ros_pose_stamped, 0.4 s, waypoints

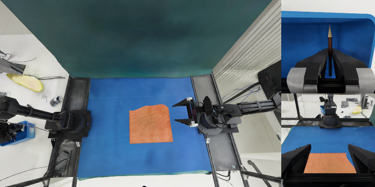R -5 -180 271, -2 100 -7, 100 2 0, 69. L -68 896 18, -36 25 -90, -31 88 37, 5. Camera -176 3 944, 40 0 -92, -3 -100 -2
right_pose: {position: {x: -0.0046, y: -0.1804, z: 0.2707}, orientation: {x: -0.513, y: -0.520, z: -0.479, w: 0.487}}
right_gripper: {position: 0.0688}
left_pose: {position: {x: -0.0678, y: 0.8963, z: 0.0175}, orientation: {x: 0.187, y: -0.956, z: -0.163, w: 0.155}}
left_gripper: {position: 0.0055}

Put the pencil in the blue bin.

left_pose: {position: {x: -0.0699, y: 0.8924, z: 0.0035}, orientation: {x: 0.180, y: -0.957, z: -0.162, w: 0.159}}
left_gripper: {position: 0.0000}
